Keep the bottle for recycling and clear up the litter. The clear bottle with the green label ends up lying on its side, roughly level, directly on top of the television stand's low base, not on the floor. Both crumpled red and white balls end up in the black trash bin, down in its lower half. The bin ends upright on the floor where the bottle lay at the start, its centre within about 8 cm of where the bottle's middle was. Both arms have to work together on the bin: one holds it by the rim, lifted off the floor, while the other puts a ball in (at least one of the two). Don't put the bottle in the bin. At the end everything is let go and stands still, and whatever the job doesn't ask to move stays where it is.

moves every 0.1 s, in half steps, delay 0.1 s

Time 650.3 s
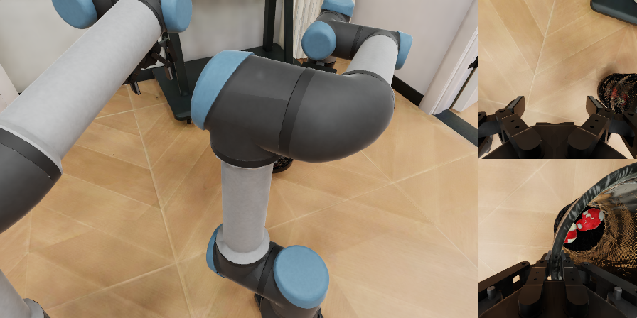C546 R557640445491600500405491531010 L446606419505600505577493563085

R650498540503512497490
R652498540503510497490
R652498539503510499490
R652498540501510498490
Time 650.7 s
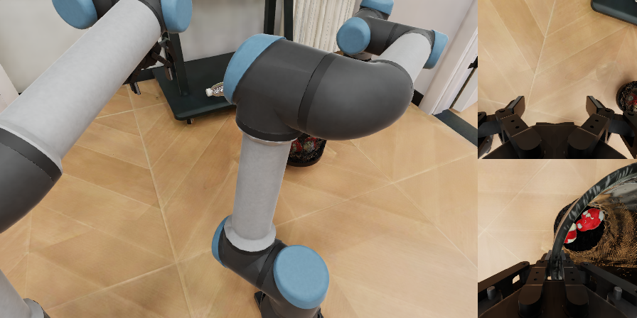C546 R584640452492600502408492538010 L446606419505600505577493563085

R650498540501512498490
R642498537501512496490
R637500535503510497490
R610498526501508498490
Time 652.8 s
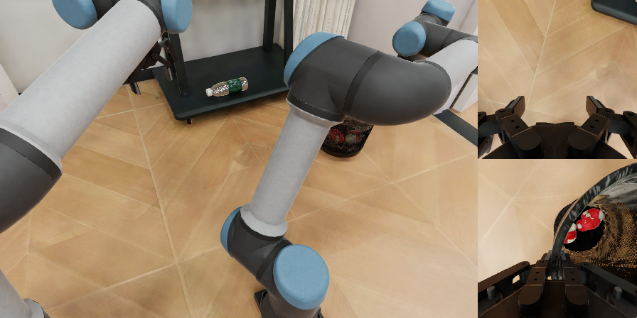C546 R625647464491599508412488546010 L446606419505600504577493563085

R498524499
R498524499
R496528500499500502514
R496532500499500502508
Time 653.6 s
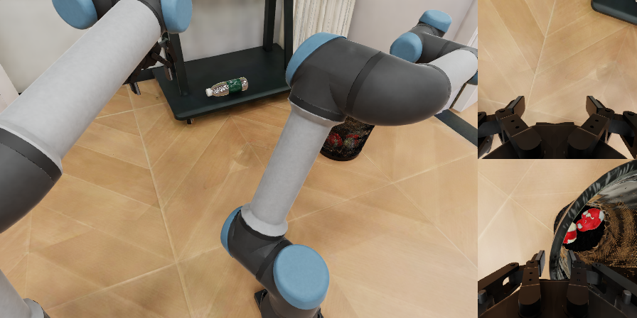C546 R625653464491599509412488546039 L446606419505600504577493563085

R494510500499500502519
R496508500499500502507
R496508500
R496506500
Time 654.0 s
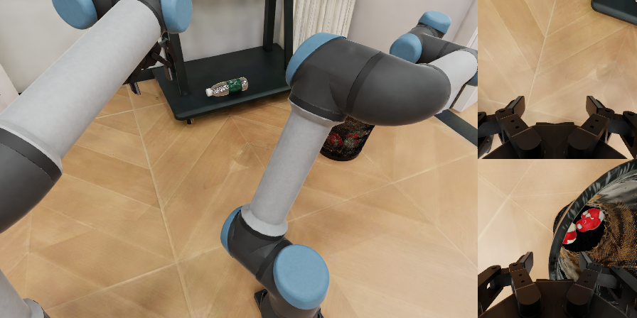C546 R625654464490599509412487546065 L446606419505600504577493563085

R498504499
hold
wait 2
R500478500
R500454500
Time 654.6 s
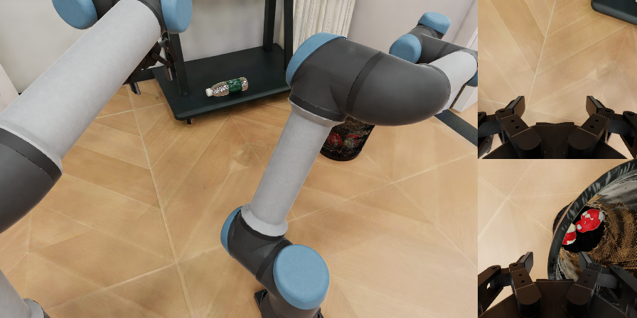C546 R625654464490599508412487546065 L446606419505600504577493563085

R500418500500500500520
R500398500501500498520
R501388503501500498519
R501392503503500499507
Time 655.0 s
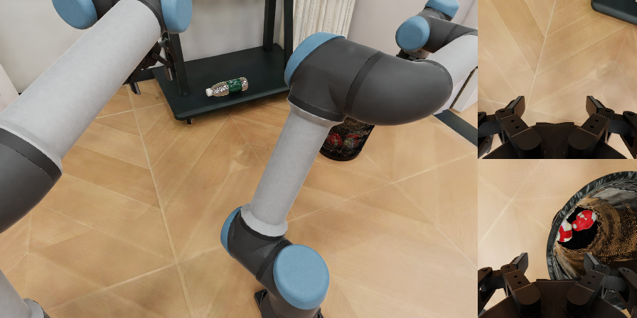C546 R624641464489599508412487547081 L446606419505600504577493563085

R502410501
R500430500
R501458498
R503476499
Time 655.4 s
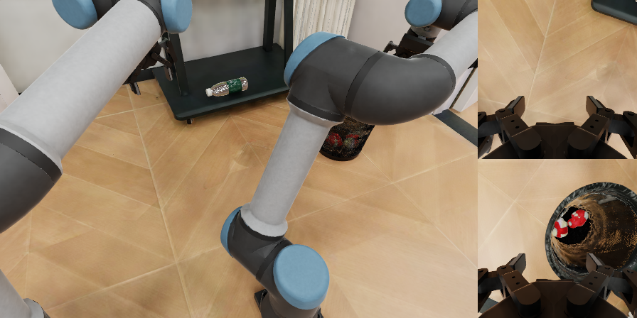C546 R624628464489599508412486546084 L446606419505600504577493563085

R503490499
R502490501
R502490501
R503490499
R501494498
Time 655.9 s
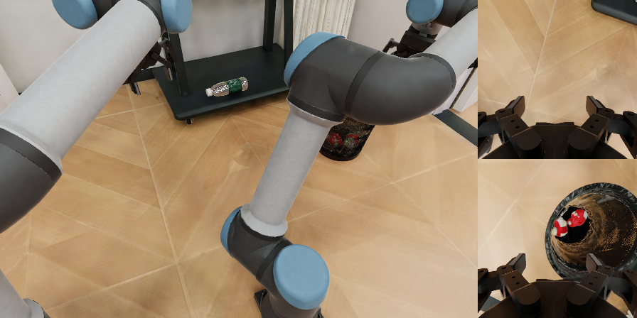C546 R624626464489599509412486546084 L446606419505600504577493563085

R501494498
hold
hold
hold
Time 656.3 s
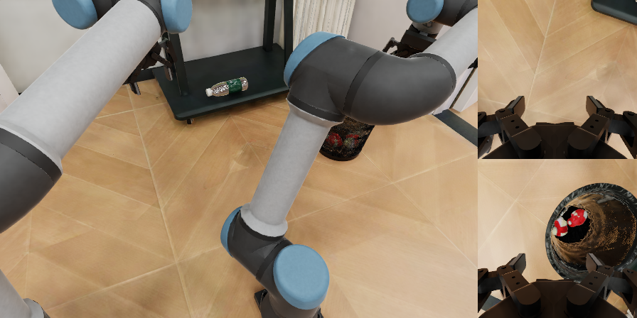C546 R625626464489599509412487546084 L446606419505600504577493563085

hold
hold
hold
hold
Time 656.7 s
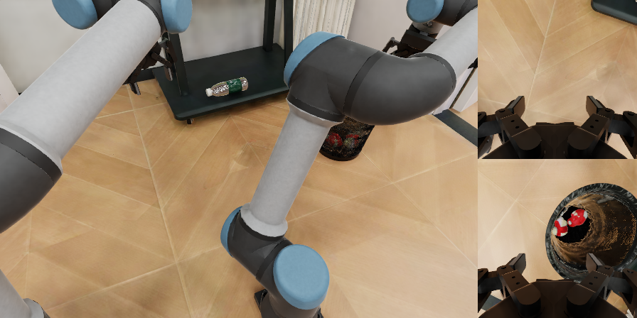C546 R625626464490599509412487546084 L446606419505600504577493563085

hold
hold
hold
hold
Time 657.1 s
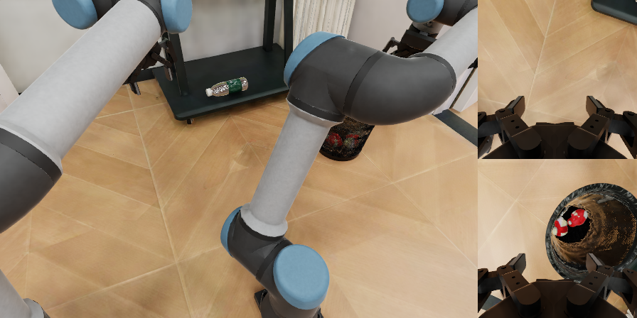C546 R625626464490599509412487546084 L446606419505600504577493563085

hold
hold
hold
hold
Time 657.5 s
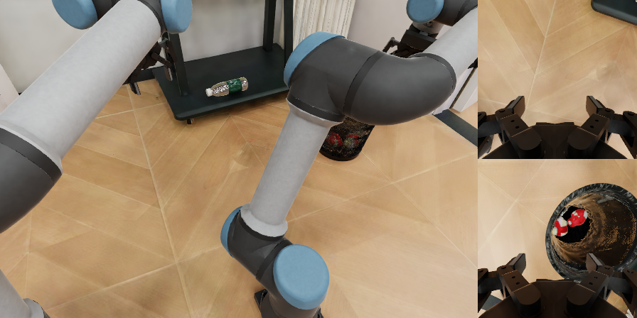C546 R625626464490599509412487546084 L446606419505600504577493563085

done
